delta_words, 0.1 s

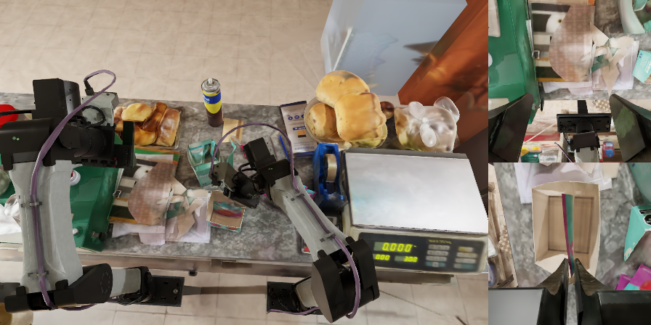R -10 773 239, -62 79 -1, 15 14 98, 6. L -300 583 287, 3 88 47, 100 1 -8, 87. Camera 894, 1 90 43, 100 -1 0

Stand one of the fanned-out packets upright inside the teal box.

R right 2 down 3 away 2 tipright 1 close 6 L right 0
